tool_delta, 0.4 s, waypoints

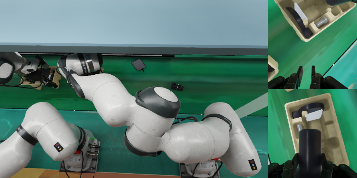R -298 770 505, -20 98 8, 37 0 93, 51. L -513 787 438, 35 94 -1, 69 -27 -67, 23. Camera 931, -2 89 46, 100 3 0

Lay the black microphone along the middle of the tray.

R534508511504499482460 L500500500500500500501
